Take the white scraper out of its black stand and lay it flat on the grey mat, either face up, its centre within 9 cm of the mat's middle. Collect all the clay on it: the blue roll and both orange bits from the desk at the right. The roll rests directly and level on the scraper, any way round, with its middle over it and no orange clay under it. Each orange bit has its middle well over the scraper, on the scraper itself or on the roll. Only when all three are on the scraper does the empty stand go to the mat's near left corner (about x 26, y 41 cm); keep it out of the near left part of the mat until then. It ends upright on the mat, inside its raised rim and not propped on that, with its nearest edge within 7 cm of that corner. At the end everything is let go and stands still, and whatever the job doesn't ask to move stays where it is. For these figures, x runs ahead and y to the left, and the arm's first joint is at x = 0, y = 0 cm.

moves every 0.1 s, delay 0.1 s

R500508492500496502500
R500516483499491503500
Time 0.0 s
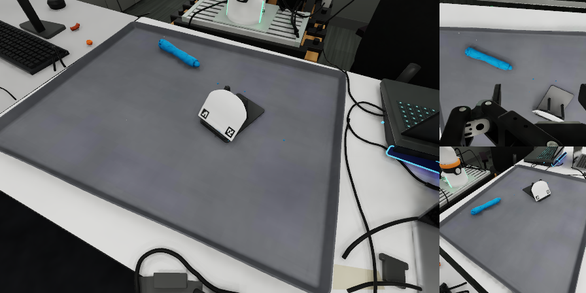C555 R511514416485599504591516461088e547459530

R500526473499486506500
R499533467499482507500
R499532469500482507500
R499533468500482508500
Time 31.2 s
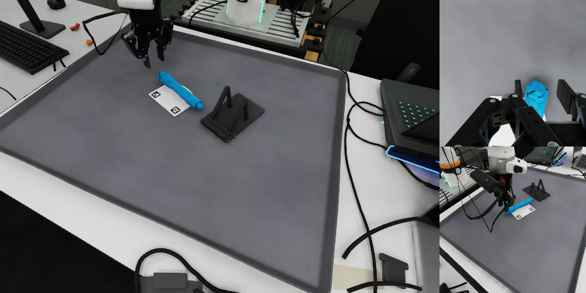C555 R450592386490599506567502574046e507452458

R470499526502494503500
R468499527502493504500
R464500529502493504500
R470500525502494503500
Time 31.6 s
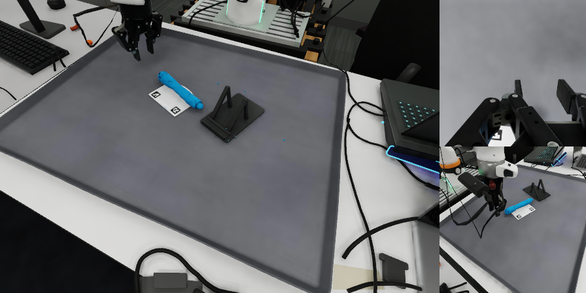C555 R440592396485598509564503577046e506451460

R469500526502494503500
R468500526502493503500
R464500529502493504500
R469500524502494503500
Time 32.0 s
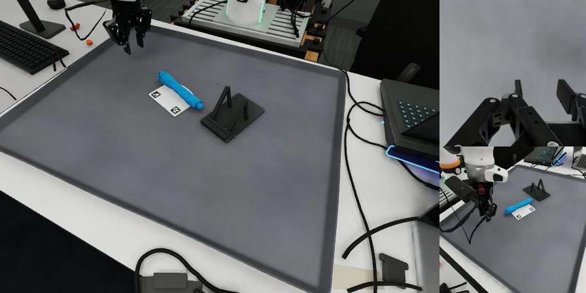C555 R431592404481598511560503580046e504451461

R468500526502494503518
R467501526502493504518
R463501529502493504515
R468502524502494503506
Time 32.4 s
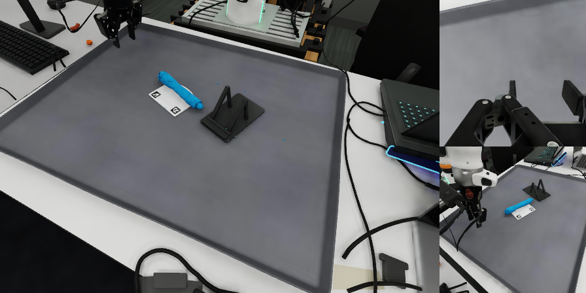C555 R422591412476596512556504582065e502451463

R467503525503494503500
R464504526503493504500
R460506529503493505500
R466507524503494504500
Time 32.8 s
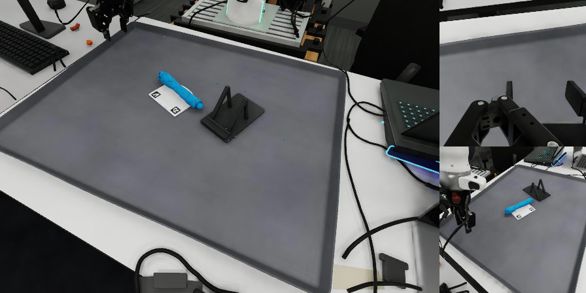C555 R413591421472595513553504585064e500451464

R465508526503494503500
R463509526503494503500
R458508529504493504500
R462508524504494504500
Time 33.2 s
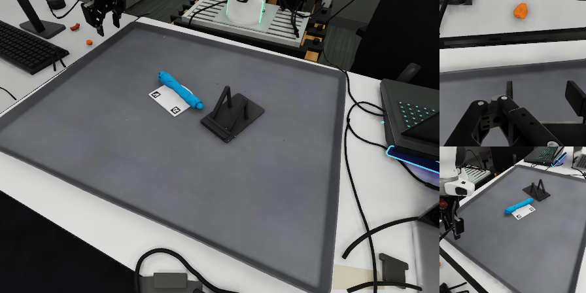C555 R406592429468594514549504587064e497452465

R460508524504494504500
R457508524504493505500
R453509527504493505500
R458509524504494504500
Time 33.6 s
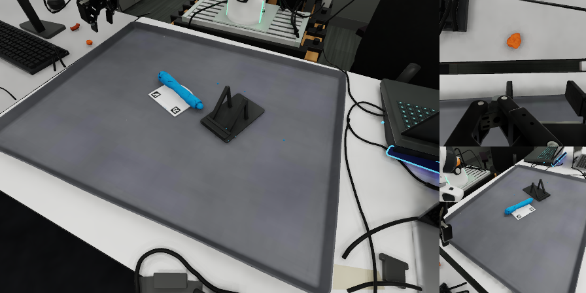C555 R397593437463592514545504589064e494454464

R457510525504494504500
R455510526505493505500
R452510528505493506500
R458510524505494505500
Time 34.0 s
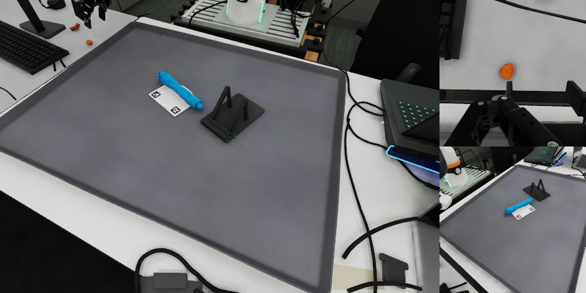C555 R389594444460590515542503591064e490456463

R460511522504494504500
R461511520504494504500
R462510520504494504500
R463510521504495504500
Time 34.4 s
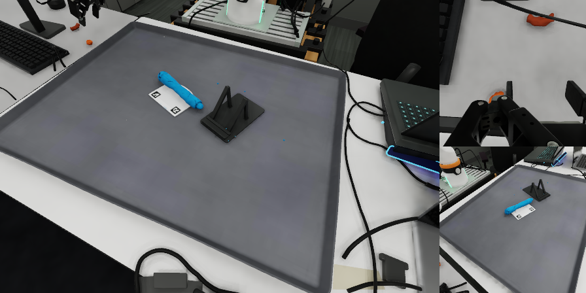C555 R381595452455588516538503593064e485459462

R466510518504495503500
R469509516504495503500
R474508511504496502500
R476507509503496502500
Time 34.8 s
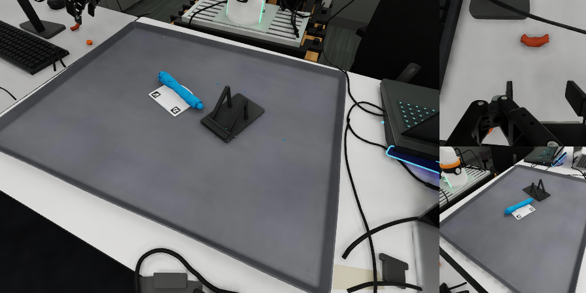C555 R375597457453587516536502593064e481462460

R478507508503496502500
R480506507503496502500
R480507509503496502500
R480507508503497501500
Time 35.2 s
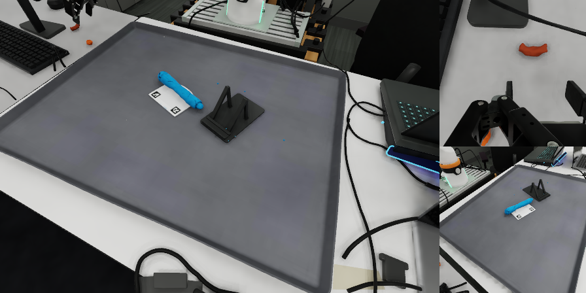C555 R373597458452586516534502594064e480463460

R481506507502497501500
R481506507502497501500
R482507507502497501500
R484507505502497501500
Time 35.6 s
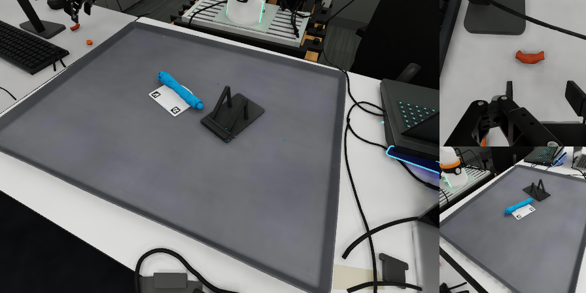C555 R370597461451585517534501594064e479464460

R486507503502497501500
R487506501502497501500
R487506502502497501500
R488505502502497501500
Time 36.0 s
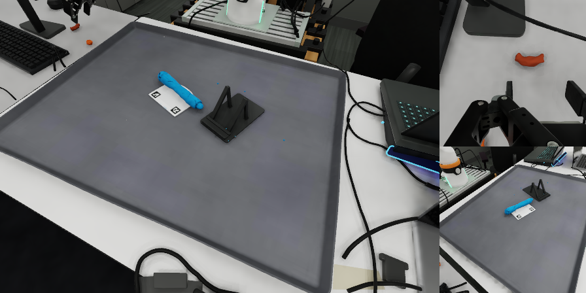C555 R370598461451585516533501594064e478465459

R488505502502498501500
R489505502
R492504501
R495502501
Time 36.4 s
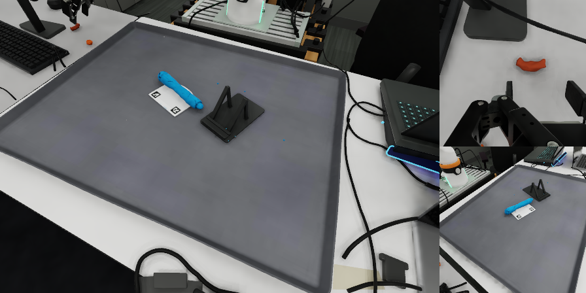C555 R368598461450585517532500595064e477466459

hold
hold
R502499499
R503499499
